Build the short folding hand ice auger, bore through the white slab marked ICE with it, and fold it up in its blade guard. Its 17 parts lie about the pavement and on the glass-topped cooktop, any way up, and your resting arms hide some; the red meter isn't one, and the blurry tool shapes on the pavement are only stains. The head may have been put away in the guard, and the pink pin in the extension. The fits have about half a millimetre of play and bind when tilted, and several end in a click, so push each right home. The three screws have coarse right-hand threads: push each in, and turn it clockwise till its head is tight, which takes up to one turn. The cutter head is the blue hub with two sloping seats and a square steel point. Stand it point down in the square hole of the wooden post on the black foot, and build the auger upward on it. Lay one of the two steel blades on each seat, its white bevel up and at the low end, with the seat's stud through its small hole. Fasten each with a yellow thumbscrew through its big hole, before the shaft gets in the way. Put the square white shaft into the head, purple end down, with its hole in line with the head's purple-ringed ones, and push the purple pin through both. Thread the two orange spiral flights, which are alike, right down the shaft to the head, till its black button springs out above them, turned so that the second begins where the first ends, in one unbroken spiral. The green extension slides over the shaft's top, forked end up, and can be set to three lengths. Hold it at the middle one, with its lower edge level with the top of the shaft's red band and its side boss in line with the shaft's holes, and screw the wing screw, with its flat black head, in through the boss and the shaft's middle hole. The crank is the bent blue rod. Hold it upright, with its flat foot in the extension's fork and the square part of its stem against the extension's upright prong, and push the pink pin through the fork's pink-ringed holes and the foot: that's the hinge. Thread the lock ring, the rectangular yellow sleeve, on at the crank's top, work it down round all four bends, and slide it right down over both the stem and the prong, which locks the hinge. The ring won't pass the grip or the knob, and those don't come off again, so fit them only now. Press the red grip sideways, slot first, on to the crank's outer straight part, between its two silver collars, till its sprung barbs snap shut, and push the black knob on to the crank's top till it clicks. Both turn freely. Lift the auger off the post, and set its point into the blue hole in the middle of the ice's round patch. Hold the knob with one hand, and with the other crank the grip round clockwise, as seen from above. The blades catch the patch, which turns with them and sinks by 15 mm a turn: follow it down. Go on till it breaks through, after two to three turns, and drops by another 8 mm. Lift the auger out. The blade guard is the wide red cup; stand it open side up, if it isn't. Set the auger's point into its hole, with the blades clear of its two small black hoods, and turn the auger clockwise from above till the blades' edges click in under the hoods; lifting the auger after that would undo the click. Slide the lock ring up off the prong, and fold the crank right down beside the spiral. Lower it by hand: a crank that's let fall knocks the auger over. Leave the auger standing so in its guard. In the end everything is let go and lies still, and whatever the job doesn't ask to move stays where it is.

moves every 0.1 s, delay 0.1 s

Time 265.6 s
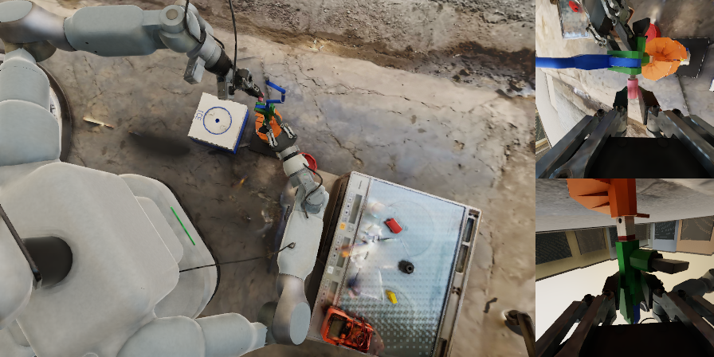C584 R498725330456498590410496456027e506694181 L495718338560575473426565517014e358662354

R507498504 L500500490500503500490
R507498504 L500500491
R506498504 L499501491
R506498504 L499501491
